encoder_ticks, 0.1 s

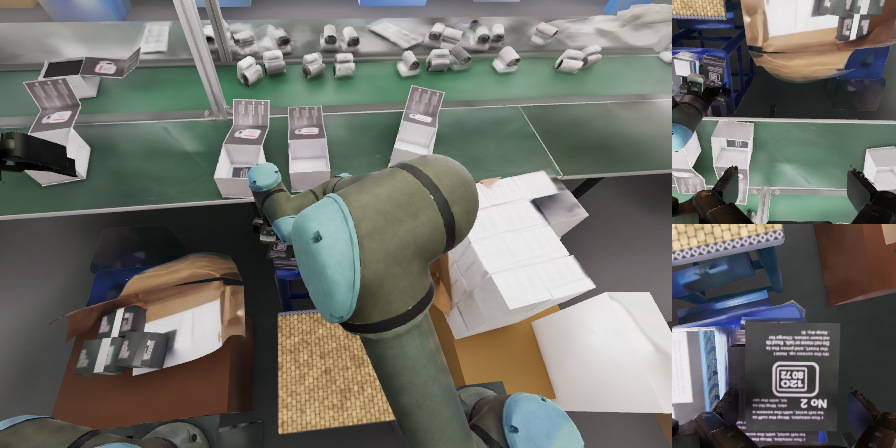R joints 116 -42 92 -140 -91 39, 537 104 -115, 0 0 -100, 21 98 0, 88. L joints 73 -125 112 -105 -82 -16, 381 369 415, 48 1 -88, -3 100 -1, 87. Camera 74 9 737, 51 -8 -86, -10 -99 4
3370,1566,3097,457,1017,2488,88,2878,620,3322,858,1115,1870,87

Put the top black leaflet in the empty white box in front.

3369,1567,3097,456,1017,2487,81,2878,620,3322,858,1115,1870,87
